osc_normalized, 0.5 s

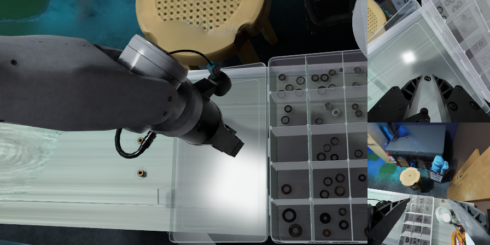R 454 -191 297, 54 11 -83, 15 -99 -4, 82. L 367 28 27, 1 -16 -99, -57 -81 13, 20. Camera 152 -187 866, 27 31 -91, 9 -95 -29

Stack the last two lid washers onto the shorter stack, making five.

[0.000, 0.000, 0.000, 0.000, 0.000, 0.000, -0.98, 0.004, 0.000, -0.002, 0.004, 0.000, -0.004, 0.89]
